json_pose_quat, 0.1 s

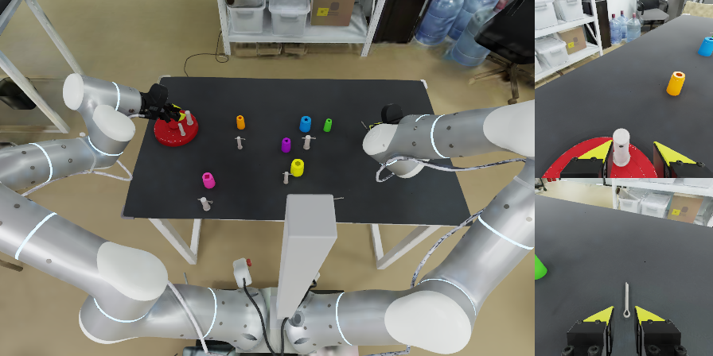R 681 -366 50, 64 30 -71, 42 -91 0, 18. L 678 373 113, 44 -55 -71, -78 -62 0, 35. Camera -85 8 969, 50 3 -87, 4 -100 -1
{"right": {"position": [0.681, -0.366, 0.050], "rotation": [0.083, -0.903, -0.198, -0.372], "gripper": 0.018}, "left": {"position": [0.678, 0.373, 0.113], "rotation": [0.168, 0.832, -0.402, 0.342], "gripper": 0.035}}

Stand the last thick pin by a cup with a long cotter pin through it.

{"right": {"position": [0.682, -0.367, 0.052], "rotation": [0.081, -0.904, -0.190, -0.373]}, "left": {"position": [0.679, 0.379, 0.114], "rotation": [0.167, 0.833, -0.401, 0.344], "gripper": 0.036}}
